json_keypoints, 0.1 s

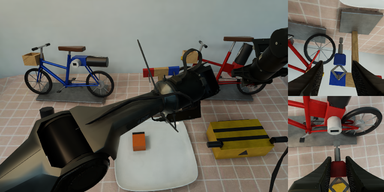R 462 -313 138, 42 -10 -90, -9 -99 7, 23. L 438 -85 144, 70 -1 -71, -9 99 -10, 47. Camera 15 16 541, 70 1 -72, 0 -100 -2
{"right": {"points": [411.9, -300.9, 246.4, 464.0, -290.9, 136.6, 460.3, -334.1, 139.5]}, "left": {"points": [353.0, -83.7, 229.3, 434.6, -51.5, 140.9, 440.4, -117.6, 147.3]}}

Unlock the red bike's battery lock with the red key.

{"right": {"points": [412.8, -301.2, 246.3, 464.8, -302.9, 137.7, 463.1, -322.8, 139.1]}, "left": {"points": [353.0, -83.6, 229.3, 434.7, -51.8, 140.9, 440.4, -117.2, 147.3]}}
